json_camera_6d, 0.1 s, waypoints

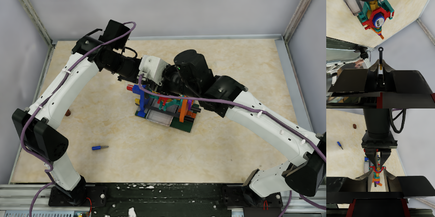R -8 -84 784, -67 -23 70, 34 -94 1, 32. L -21 -88 818, 64 25 73, 35 -94 1, 9. Camera 953, -4 -49 -87
{"right": {"position": [-0.008, -0.084, 0.784], "rotation": [-0.661, -0.240, -0.711, 0.336, -0.942, 0.006], "gripper": 0.032}, "left": {"position": [-0.021, -0.088, 0.818], "rotation": [-0.686, -0.254, 0.682, 0.354, -0.935, 0.008], "gripper": 0.009}}

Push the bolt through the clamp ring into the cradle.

{"right": {"position": [-0.007, -0.083, 0.784], "rotation": [-0.665, -0.244, -0.705, 0.336, -0.942, 0.010], "gripper": 0.000}, "left": {"position": [-0.021, -0.088, 0.818], "rotation": [-0.686, -0.256, 0.681, 0.352, -0.936, 0.003], "gripper": 0.000}}
